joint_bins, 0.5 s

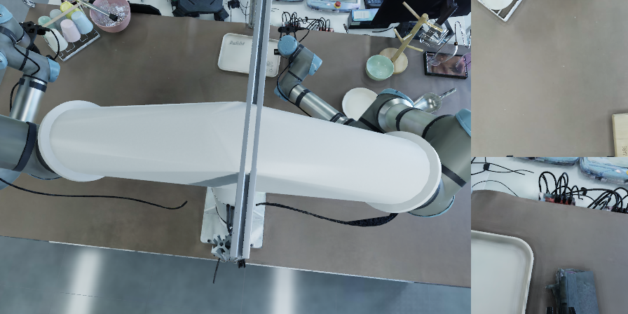R joints 46 -34 48 -59 90 52, 798 -190 68, 50 -13 -85, 4 -98 18, 19. L joints -94 -87 -106 -71 -135 9, 447 805 284, -3 2 -100, -5 -100 -2, 87. Camera -213 -11 1449, 31 2 -95, 10 -100 1

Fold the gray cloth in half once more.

129 107 182 96 129 127 87 128 128 128 128 128 128 255
